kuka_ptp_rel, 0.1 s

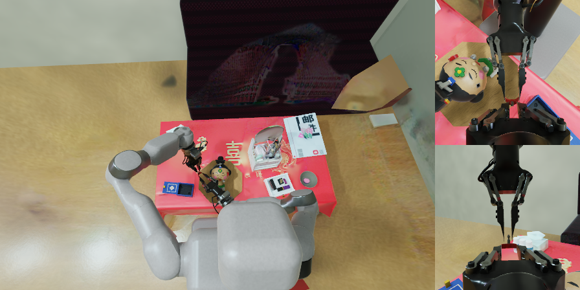R joints -22 63 -75 94 45 24 43, 418 142 225, 74 65 -16, 65 -76 -9, 25. L joints -37 -59 100 -79 -28 -17 64, 432 153 242, -31 -15 -94, -64 76 9, 13. Camera 37 33 1491, 41 0 -91, -3 -100 -2

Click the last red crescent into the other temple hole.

R: GRIP(17.7)
L: PTP_REL {A1 -0.60, A2 -0.01, A3 -0.20, A4 -0.19, A5 0.21, A6 0.07, A7 -0.04}
L: GRIP(15.9)
